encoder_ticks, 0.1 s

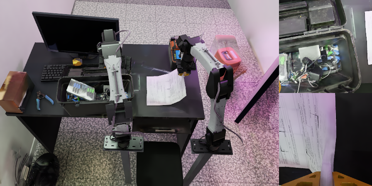R joints 22 112 106 -80 1 23, 357 -82 168, 7 3 -100, 0 -100 -3, 8. L joints 12 76 98 -84 6 12, 274 269 318, 48 0 -88, -3 -100 -2, 94. Camera -464 132 1143, 57 2 -82, 4 -100 0
2300,3322,3251,1142,2055,2306,8,2182,2916,3160,1095,2116,2190,94

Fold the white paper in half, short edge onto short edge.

2355,3409,3338,1109,2063,2362,0,2182,2916,3160,1095,2116,2190,94
